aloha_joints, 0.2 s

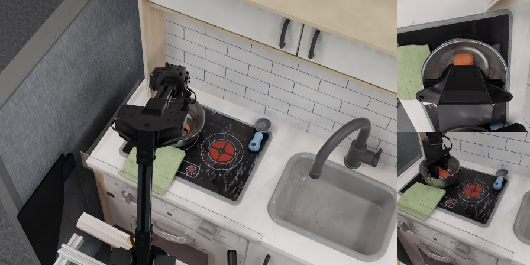R joints 19 26 9 3 55 -65, 337 127 93, 0 0 -100, 99 -13 0, 28. Camera -312 -254 1190, 49 25 -83, 47 -88 2
[0.338, 0.452, 0.165, 0.048, 0.965, -1.131, 0.50]

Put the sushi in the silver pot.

[0.337, 0.452, 0.164, 0.058, 0.967, -1.135, 0.86]
